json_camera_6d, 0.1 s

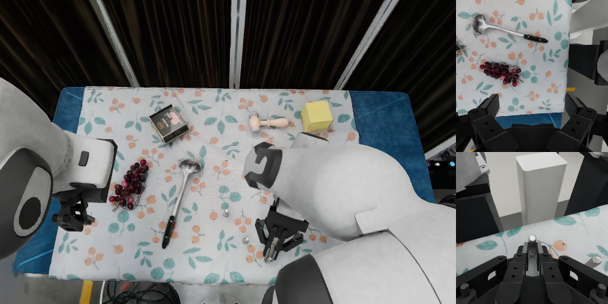R 112 264 793, -26 91 32, -94 -31 12, 10. L -253 82 572, -2 41 91, -4 91 -41, 85. Camera 869, 1 -38 -92
{"right": {"position": [0.112, 0.264, 0.793], "rotation": [-0.208, 0.275, -0.939, -0.944, -0.307, 0.119], "gripper": 0.010}, "left": {"position": [-0.253, 0.082, 0.572], "rotation": [0.999, 0.044, 0.002, -0.039, 0.913, -0.406], "gripper": 0.085}}

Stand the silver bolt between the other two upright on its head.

{"right": {"position": [0.112, 0.264, 0.793], "rotation": [-0.208, 0.275, -0.939, -0.944, -0.307, 0.119], "gripper": 0.036}, "left": {"position": [-0.253, 0.082, 0.572], "rotation": [0.999, 0.044, 0.002, -0.039, 0.913, -0.406], "gripper": 0.085}}
